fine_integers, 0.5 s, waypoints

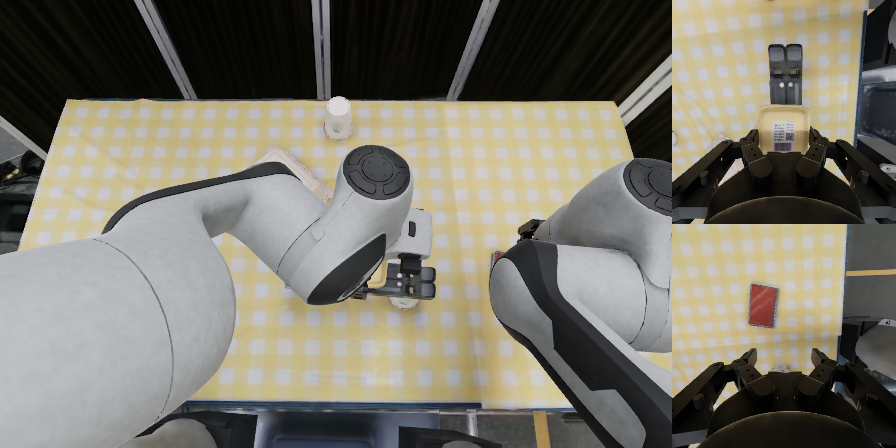R 322 -305 178, -1 0 -100, -100 2 1, 85. L 339 -48 148, 0 0 -100, -100 5 0, 70. Camera 128 -24 841, 38 3 -92, 7 -100 -1
32167,-30454,17784,21961,-22413,-65,8494,33948,-4766,14788,-21676,22707,38,7017

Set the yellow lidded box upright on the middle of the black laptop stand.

32170,-30452,17783,21966,-22406,-62,8454,33395,-4990,13472,-22072,22323,63,3002
